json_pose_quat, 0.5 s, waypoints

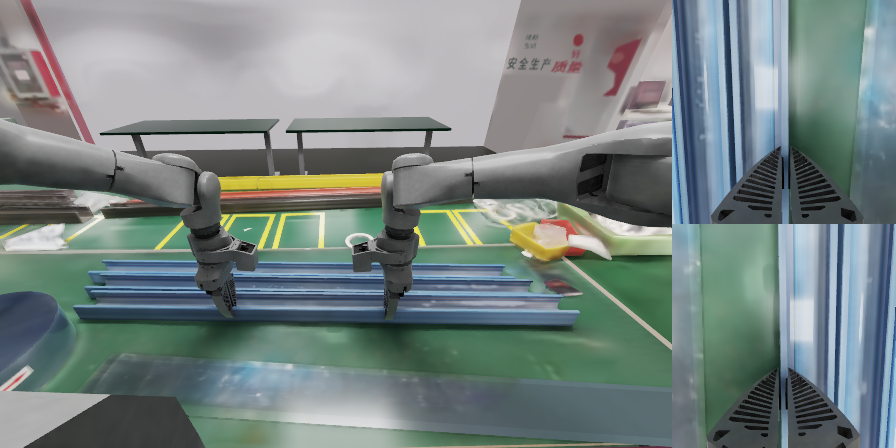R 241 -84 40, 0 0 -100, 100 -1 0, 7. L 244 316 40, 0 0 -100, -100 0 0, 7. Base. Camera -239 30 576, 87 3 -50, 2 -100 -1
{"right": {"position": [0.241, -0.084, 0.040], "rotation": [0.001, 0.709, 0.705, -0.001], "gripper": 0.007}, "left": {"position": [0.244, 0.316, 0.040], "rotation": [0.000, -0.705, 0.709, 0.000], "gripper": 0.007}, "base": [0.000, 0.000, 0.000]}

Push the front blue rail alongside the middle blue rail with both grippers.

{"right": {"position": [0.242, -0.082, 0.033], "rotation": [0.001, 0.711, 0.703, 0.000], "gripper": 0.000}, "left": {"position": [0.244, 0.319, 0.034], "rotation": [-0.002, -0.705, 0.709, 0.000], "gripper": 0.000}}
